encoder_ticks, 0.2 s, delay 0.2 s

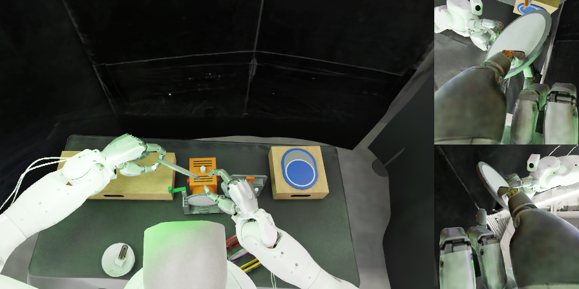R joints 22 -51 45 123 -107 -33 -11, 407 -23 314, 43 87 -23, -84 30 -46, 32, tips -49 -74 198, -46 -115 198, -26 -78 97, -6 -80 91, 13 -86 80. L joints 123 -71 -35 110 -68 -10 18, 445 121 371, 9 -72 -69, 88 -27 39, 4, tips -39 89 189, -40 100 189, -25 78 97, -4 81 92, 15 85 82. Camera 48 -43 1220, 48 0 -88, 4 -100 2
2298,1471,2556,3444,826,1667,1920,32,-49,-74,198,-46,-115,198,-26,-78,97,-6,-80,91,13,-86,80,3443,1244,1654,3297,1278,1934,2255,4,-39,89,189,-40,100,189,-25,78,97,-4,81,92,15,85,82

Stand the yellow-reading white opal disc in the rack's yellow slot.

2350,1504,2466,3434,827,1568,1859,33,-48,-75,198,-46,-114,198,-26,-78,97,-6,-80,91,13,-87,80,3443,1244,1654,3297,1278,1934,2255,0,-39,89,189,-40,100,189,-25,78,97,-4,81,92,15,85,82
